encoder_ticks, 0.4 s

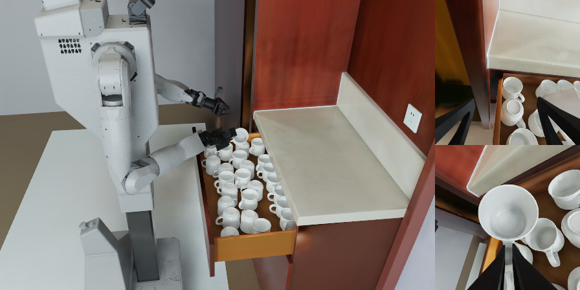R joints 2 -9 43 94 -55 -12 -17, 479 159 196, 70 58 -42, 20 -72 -66, 9. L joints -22 47 -12 -113 53 5 -22, 498 329 264, 92 -5 -40, 0 -99 14, 80. Torso joints -42. Base. Camera 198 -1549 1342, 10 82 -56, 99 -13 0
2072,1942,2532,3116,1425,1917,1850,9,1792,2578,1913,767,2653,2109,1797,80,-42,0,0,2048

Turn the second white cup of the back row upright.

2011,1953,2629,3057,1626,1929,1715,0,1792,2577,1911,767,2651,2110,1796,81,-42,0,0,2048
